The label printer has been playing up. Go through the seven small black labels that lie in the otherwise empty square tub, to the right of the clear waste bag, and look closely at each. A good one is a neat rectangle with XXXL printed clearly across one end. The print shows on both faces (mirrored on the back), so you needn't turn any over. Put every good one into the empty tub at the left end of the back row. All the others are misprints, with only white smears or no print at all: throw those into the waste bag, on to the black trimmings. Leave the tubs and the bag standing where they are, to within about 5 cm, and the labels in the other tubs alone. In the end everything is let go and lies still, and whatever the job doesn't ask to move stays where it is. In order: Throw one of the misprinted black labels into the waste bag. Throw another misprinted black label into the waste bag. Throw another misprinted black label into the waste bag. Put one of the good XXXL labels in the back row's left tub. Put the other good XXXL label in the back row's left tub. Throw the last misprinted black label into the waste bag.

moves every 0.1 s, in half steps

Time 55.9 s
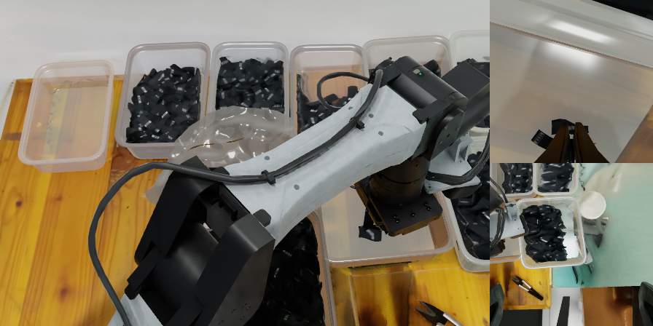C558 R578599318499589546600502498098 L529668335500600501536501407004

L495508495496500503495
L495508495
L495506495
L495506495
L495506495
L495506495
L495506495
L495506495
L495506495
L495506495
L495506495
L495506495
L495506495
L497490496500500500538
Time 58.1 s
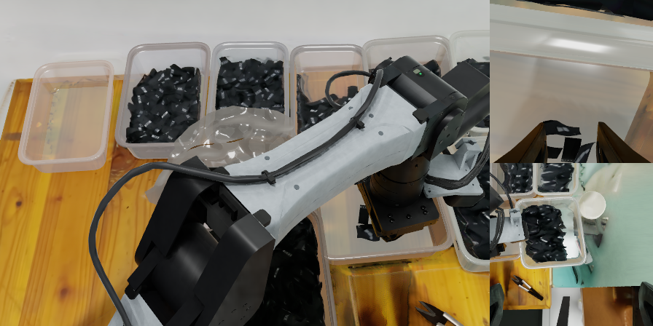C558 R578599318499589546600502498098 L529668335500600501522500403038

L499442504507528495500
L501440504507516495500
L501440504507512493500
L501442504507508493500
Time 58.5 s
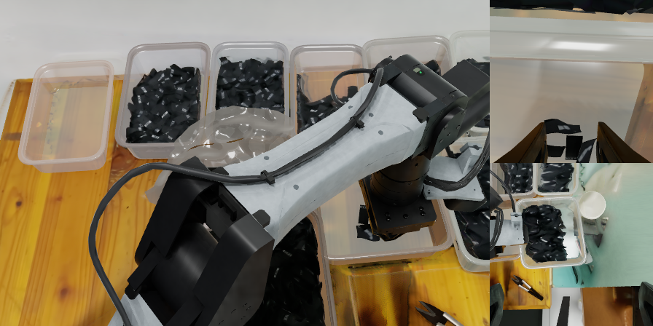C558 R578599318499589546600502498098 L529667335500600501513501401038

L498446502507506495500
L498446502507504495500
L501448504507502495500
L501456506505502495500
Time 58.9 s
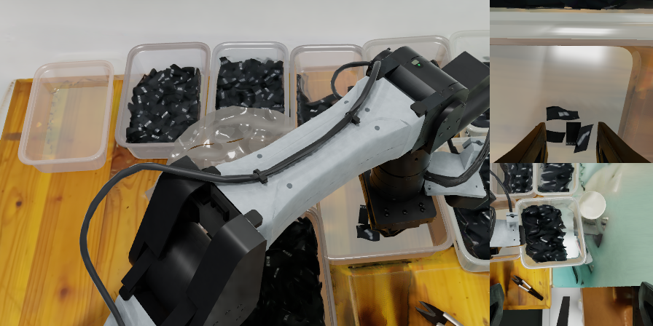C558 R578599318499589546600502498098 L529662335502600502511502401038

L501474506
L498494502
L496506501
L498506502
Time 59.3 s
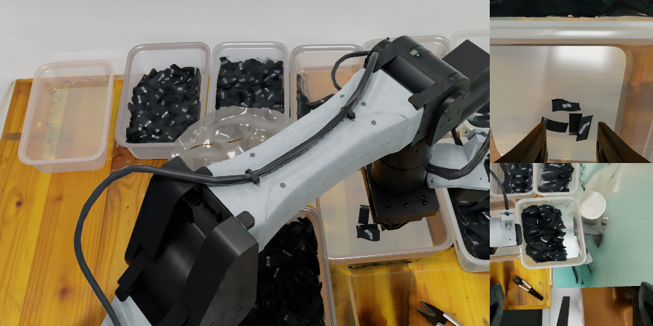C558 R578599318499589546600502498098 L530659335503600503510503401038

L498506502
L498506502
L498506502
L500506502
L500506502
L498506502
L500506502
L500506502
L500506502
L500506502
L500506502
L500506502
L497512507500502500500
L492520513
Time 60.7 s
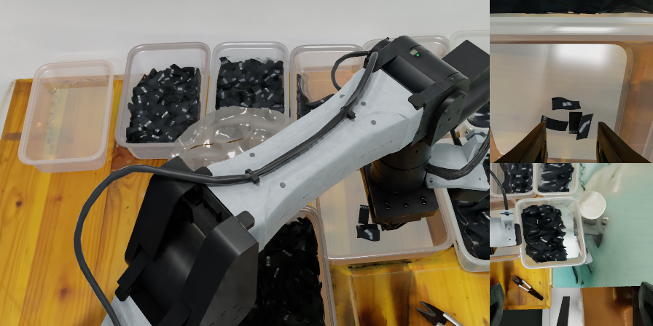C558 R578599318499589546600502498098 L529660335503600503510503401038

L494530513498504502500
L498536510
L503530508
L507538503498504502500
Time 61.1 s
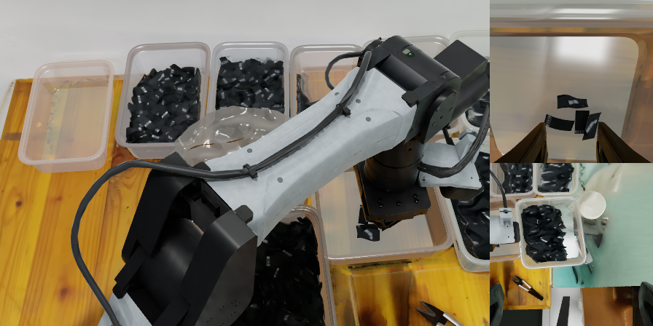C558 R578599318499589546600502498098 L528661336502600503510502401038

L504540501
L504544501497504505500
L504548501497504505500
L504550499495504505500
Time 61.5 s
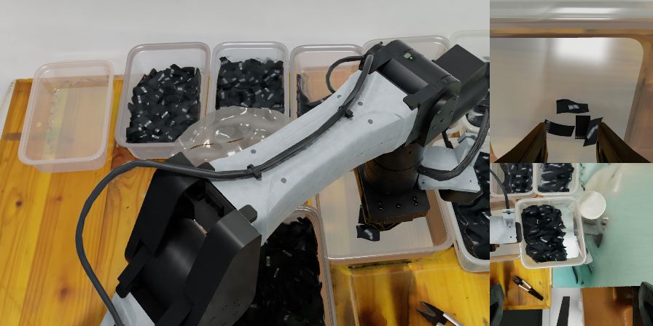C558 R578599318499589546600502498098 L528663336501600502509502400038

L506544501497504505500
L507540503
L507532503
L509526503
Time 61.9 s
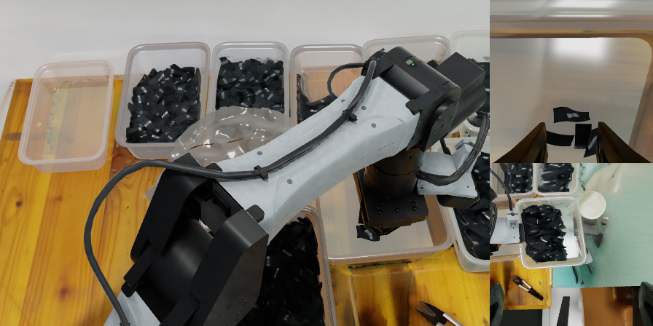C558 R578599318499589546600502498098 L527666336500600501509501400038

L509524503
L509524503
L507524503
L507524503
L506522501
L506514501
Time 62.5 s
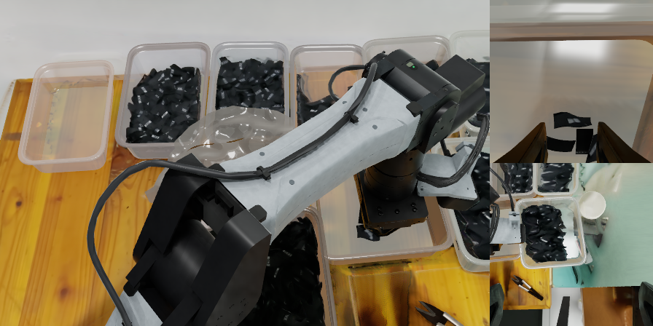C558 R578599318499589546600502498098 L528667337499600501508501400038

L504514499
L502514500
L502514498
L500514498498500502495
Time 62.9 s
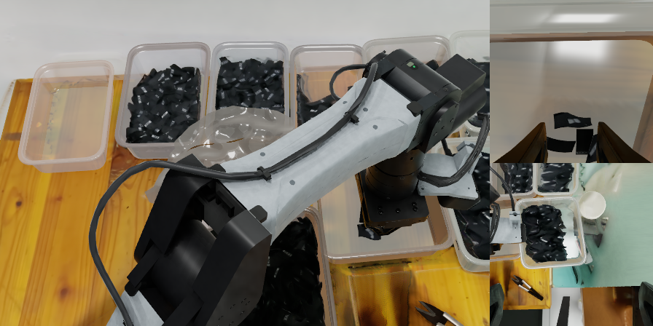C558 R578599318499589546600502498098 L528667337500600501508501400037

L500514498498498502495
L498514498498498502490
L497514496498498502490
L497514496498498502490
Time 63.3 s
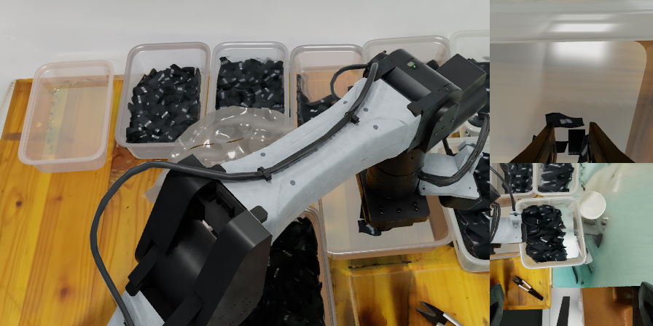C558 R578599318499589546600502498098 L528667337500600501508501400024

L495514497498498502490
L496514499498498502490
L496514499498498502491
L496514499498498502493
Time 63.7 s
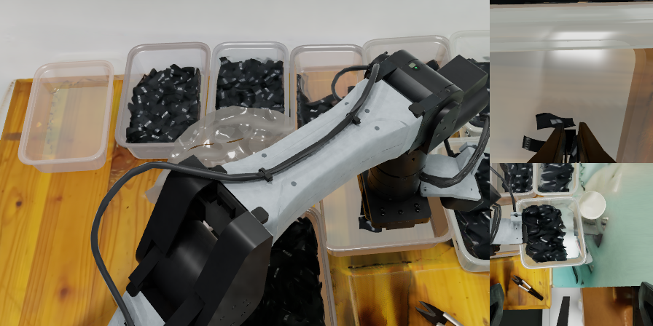C558 R578599318499589546600502498098 L529667336501600500507500400010

L494514499498498502494
L494514501499498504495
L494514503
L492514501
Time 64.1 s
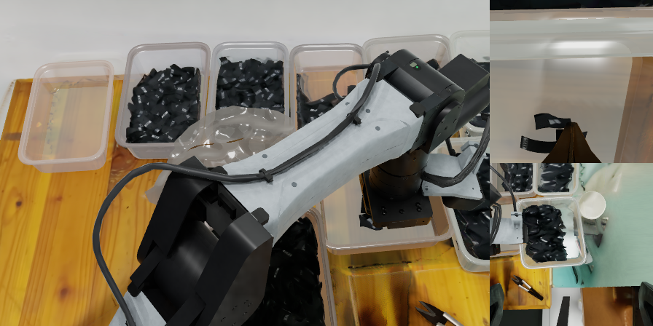C558 R578599318499589546600502498098 L529667337501600501507501400000

L491516497
L491516497
L491514497
L491514497
L490514498
L491514497
L491514497
L491514497
L491514497
L491514497
L491514497
L494498499500498500500
L496480503504498497500
L499456504507498493539
